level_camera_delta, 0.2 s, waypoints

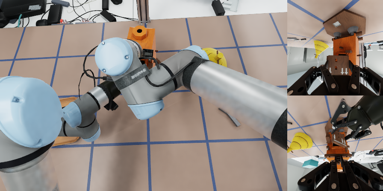R -53 541 429, 9 77 63, -99 -1 14, 15. L -65 644 409, 67 25 70, -72 0 69, 72. Camera 798, -5 91 42, 100 5 0

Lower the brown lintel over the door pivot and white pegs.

R500500500500500500485 L500501504500500500460
